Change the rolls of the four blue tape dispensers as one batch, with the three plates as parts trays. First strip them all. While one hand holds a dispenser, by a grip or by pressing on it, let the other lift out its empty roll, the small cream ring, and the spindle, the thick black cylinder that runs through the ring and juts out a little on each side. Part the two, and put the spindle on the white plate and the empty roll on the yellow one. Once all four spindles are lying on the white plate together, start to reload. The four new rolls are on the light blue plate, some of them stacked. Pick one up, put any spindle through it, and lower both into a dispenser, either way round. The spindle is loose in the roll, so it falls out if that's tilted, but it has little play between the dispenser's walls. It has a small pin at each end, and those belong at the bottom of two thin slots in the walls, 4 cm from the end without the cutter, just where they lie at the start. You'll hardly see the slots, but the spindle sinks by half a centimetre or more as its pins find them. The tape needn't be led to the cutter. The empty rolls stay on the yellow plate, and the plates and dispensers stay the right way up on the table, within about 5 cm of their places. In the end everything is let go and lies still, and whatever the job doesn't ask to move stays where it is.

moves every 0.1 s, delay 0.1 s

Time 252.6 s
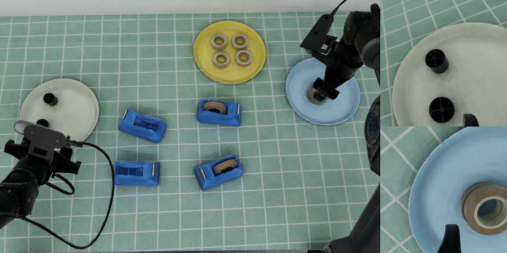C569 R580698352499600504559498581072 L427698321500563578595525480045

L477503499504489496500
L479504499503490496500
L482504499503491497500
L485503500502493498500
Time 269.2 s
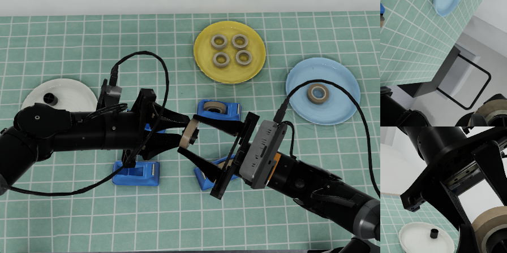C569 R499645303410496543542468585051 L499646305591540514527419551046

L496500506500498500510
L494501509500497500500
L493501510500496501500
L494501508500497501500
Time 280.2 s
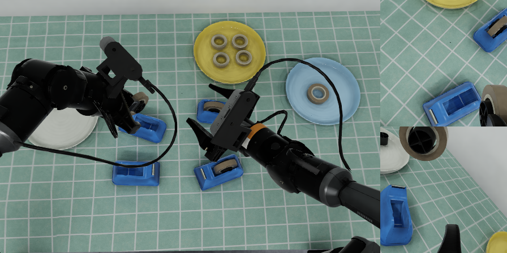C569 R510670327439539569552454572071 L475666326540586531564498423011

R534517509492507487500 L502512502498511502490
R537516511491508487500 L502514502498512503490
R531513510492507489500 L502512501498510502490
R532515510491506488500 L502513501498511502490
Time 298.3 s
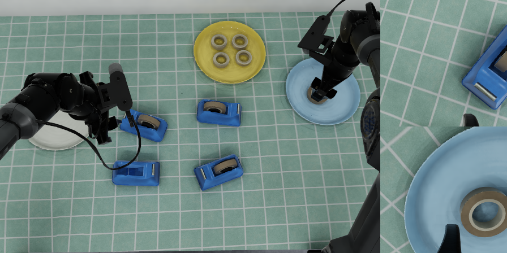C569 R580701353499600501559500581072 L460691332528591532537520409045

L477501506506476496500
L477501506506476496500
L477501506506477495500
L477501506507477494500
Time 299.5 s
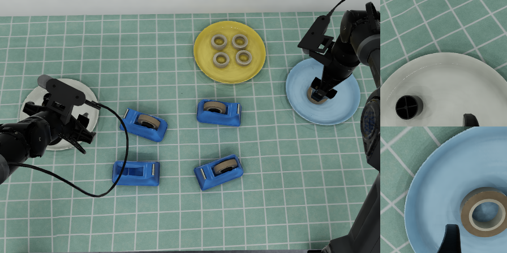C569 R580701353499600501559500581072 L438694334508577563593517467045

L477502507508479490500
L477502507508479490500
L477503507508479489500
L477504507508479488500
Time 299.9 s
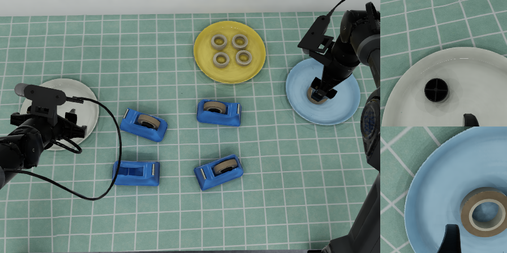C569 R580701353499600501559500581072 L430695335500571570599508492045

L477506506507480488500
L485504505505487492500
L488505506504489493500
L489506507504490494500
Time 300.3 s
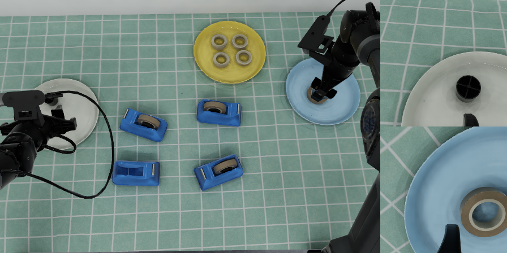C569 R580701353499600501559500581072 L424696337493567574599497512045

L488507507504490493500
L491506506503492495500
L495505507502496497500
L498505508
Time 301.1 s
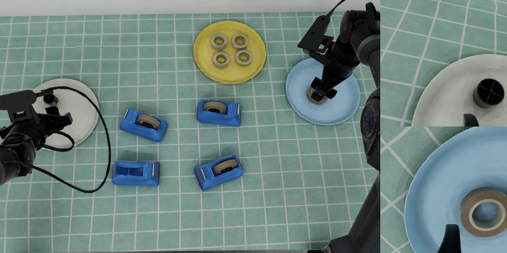C569 R580701353499600501559500581072 L421700339490566574597491521045

L500499509
L500498508
L501498507
L501498507
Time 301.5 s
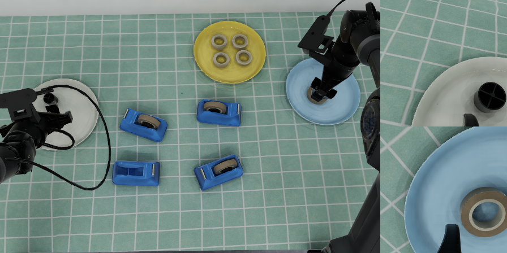C569 R580701353499600501559500581072 L420701340490566574597491521045

L501498507
L501498505
L500498503
hold
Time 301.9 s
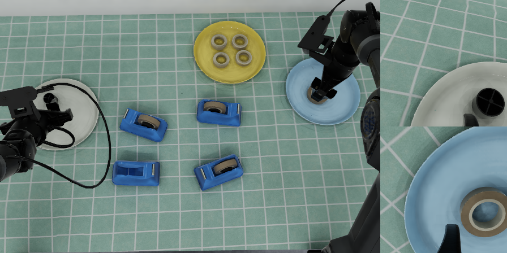C569 R580701353499600501559500581072 L421700341490565575597491520045

hold
hold
hold
R499509500 L500506507500498500500
R498517501 L500512514500496500500
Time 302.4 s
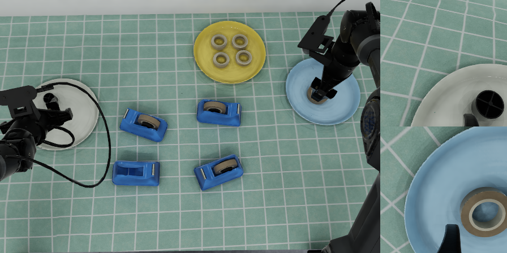C569 R580701353499600500559501581072 L421701342490565575597491521045

R498523501 L499514518501495500500
R498527501 L499513518501496500500
R499525502 L498510514
R499522502 L498508512
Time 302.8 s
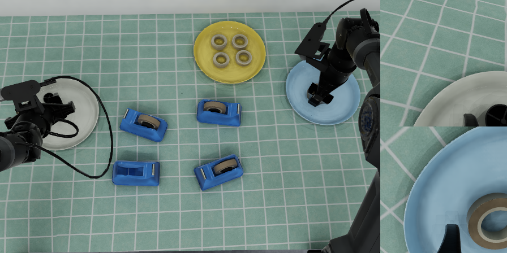C569 R580708352499600499558502581072 L419705348487565575596490525045

R499514502 L499504507
R499509502 L500502503
R499505502501500500486 L500500501500500500487
R499504502501500500486 L500500500500500500487
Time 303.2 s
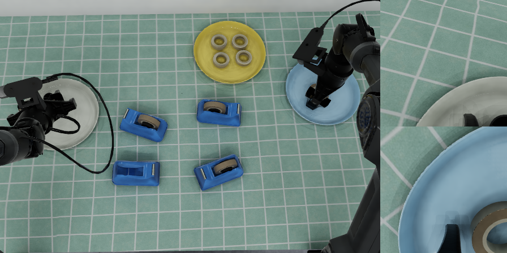C569 R580710352499600500558501581065 L419707349487565575596490526039

R499504502501500500493 L500499500500500500494
R499504501
R499503501
R499502501
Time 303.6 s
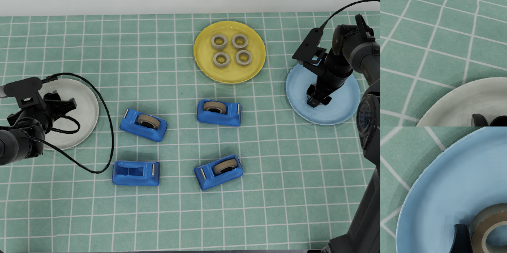C569 R580711353499600500558500581058 L419707349487565575596490526033

R499501500500500500486 L500500500500500500488
R500500500500500500486 L500500500500500500488
R500500500500500500493 L500500500500500500494
R500500500500500500494
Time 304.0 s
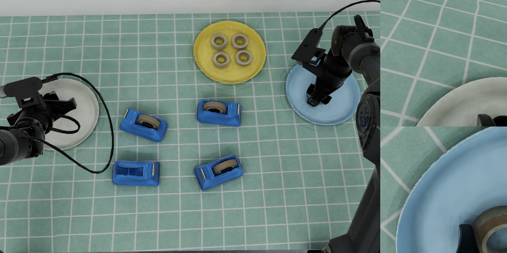C569 R580711353499600500558501581051 L419707349487565575596490526025

R500500500500500500494
R500500500500500500504
R500493500 L500493500500500500506
R501486499 L500487499
R500481499 L500482499
R500476500 L500481499
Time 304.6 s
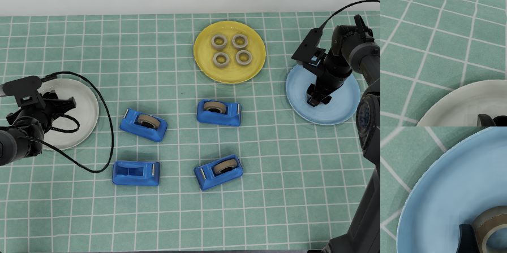C569 R580710352499600500558501581051 L420704349487565575596490525025

R501480501 L499487499
R501486501 L499494499
R501491501 L500498499
R501492501
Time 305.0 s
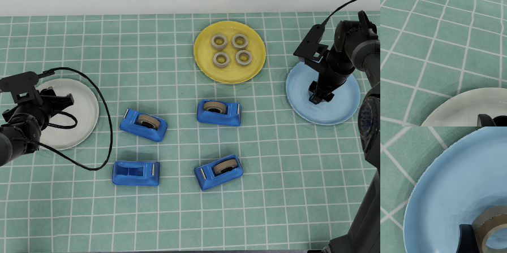C569 R580707352499600500559501581051 L420701349487565575596490525025

R501492501
R501492501
R501493501
R501496501
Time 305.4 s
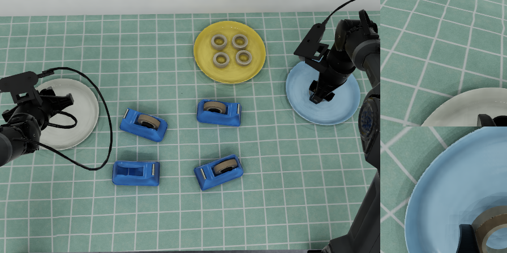C569 R580705353499600501559500581051 L419701349487565575596490526025

R501498501
hold
hold
hold
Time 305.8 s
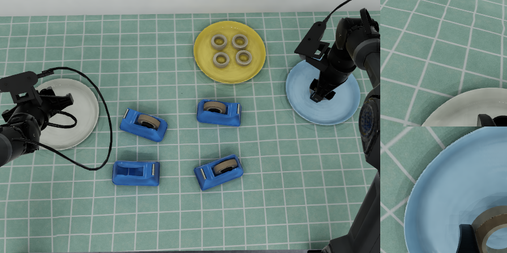C569 R580705353499600501559500581051 L419701349486565575596490526025

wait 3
R496493498504500498500 L505493497501498496500
R492486495508500496500 L511486495501496492500
R484478488515499494500 L521480489500494485500
R476475483520499493500 L528479483499493480500
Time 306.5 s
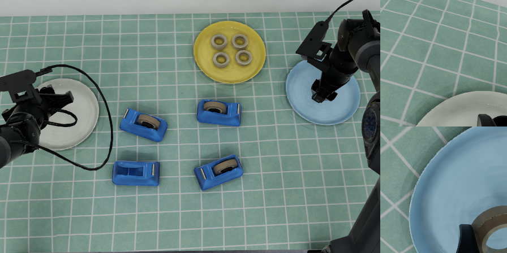C569 R579700350502600507559493580051 L422696348488564576594484528025

R471474480522497495500 L532479480498493477500
R470474480523496497500 L533481478497493476500
R470476481524495499500 L533484477495494476500
R471477481524495501500 L533486476494494476500
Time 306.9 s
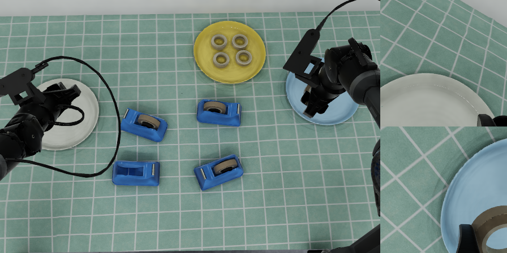C569 R570691343506595532555470578051 L433686343500565576585460535025

R471478481523494504500 L533487477494495476500
R471478482523493506500 L533486478493496476500
R471479482522493507500 L533486478492496476500
R470479482522492509500 L533485479492497476500
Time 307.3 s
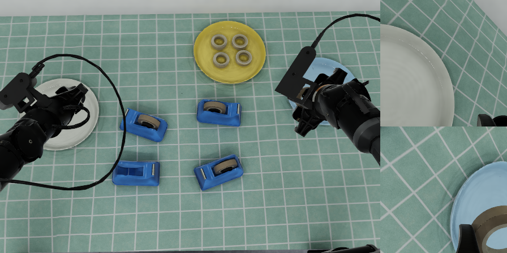C569 R562683336499584555552453572051 L444680337514568572569441542025

R470480482521492511500 L533483480492497476500
R470480482520491512500 L533482481492498476500
R470480482519490513500 L533482482491499477500
R470479482519490514500 L533483482490500477500
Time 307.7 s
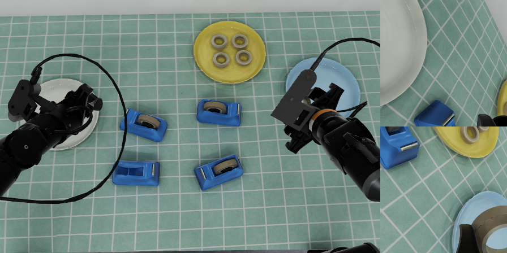C569 R552675329483566573552443564051 L456673330532567567548428550025

R469479481518489515500 L533483481489500477500
R469479481517489516500 L533482481488501478500
R468479480515488517500 L533482481487502478500
R468478479514488518500 L533482481487502479500
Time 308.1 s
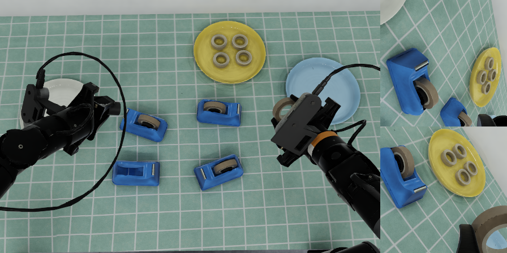C569 R545669323468550580555441559051 L465668325547565560532425557025

R468478478512487518500 L533483480486503479500
R468477478511485519500 L532482480485503480500
R467478477510484519500 L532482480484504480500
R465478475508482519500 L532482480484504481500
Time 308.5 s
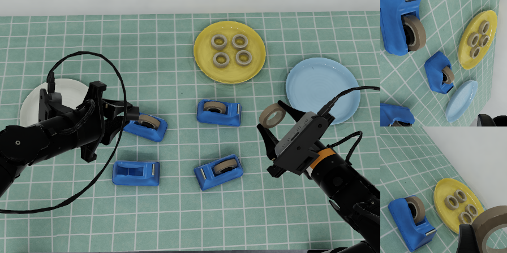C569 R536662317449531580558444559051 L475661320563561549516428568025

R466478475506482519500 L532482481484505481500
R465477474504482519500 L531483481483505482500
R465478473502480518500 L531484481482506483500
R466478474501480518500 L531486481481507483500
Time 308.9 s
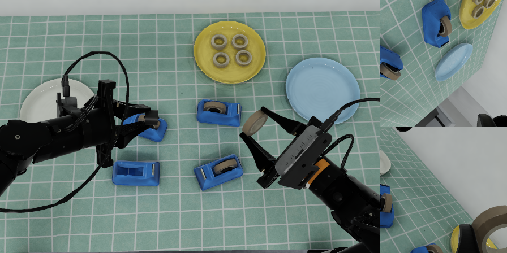C569 R526654311431514571558451565051 L485654315576553537505437578025

R475486480500485513500 L522492487486505489500
R478488483499486510500 L519493488487505490500
R479489485497487509500 L518492489487505491500
R478489485497486509500 L519492488487505491500
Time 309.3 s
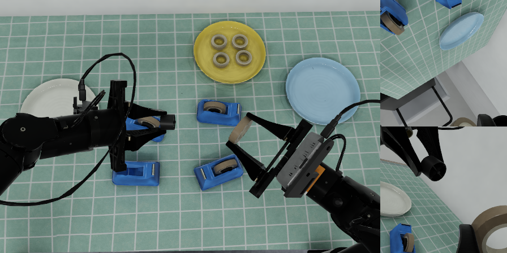C569 R519648305421504561554457573051 L491650311584547527502448585025

R482491488498489507500 L514495491490504493500
R478487489496486509500 L517492489488505492500
R472483489495482511500 L522488487485507489500
R477486490496485509500 L519491488487506491500
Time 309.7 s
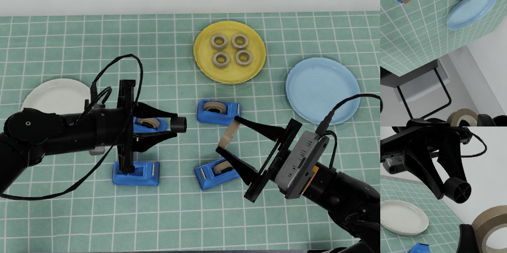C569 R512644302412498548546464581051 L497646308590540517501459591025

R486492492497491506500 L511496492491504495500
R493499495497495503500 L505501496495502498500
R495500496498497502500 L503503498497501499500
R496500497499497502500 L503503498497501500500
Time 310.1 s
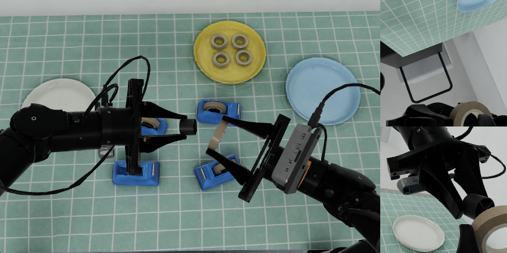C569 R511643302411497545544466584051 L498645307592537514501462593025

R496500497499497501500 L503504498
R497499497 L502503498
R498500499 L501502499
hold
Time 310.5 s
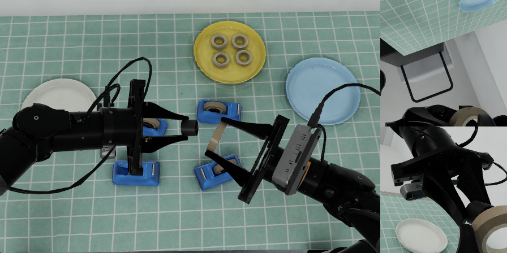C569 R510642301410496543542467584051 L499646306592538513502464593025

hold
hold
hold
hold
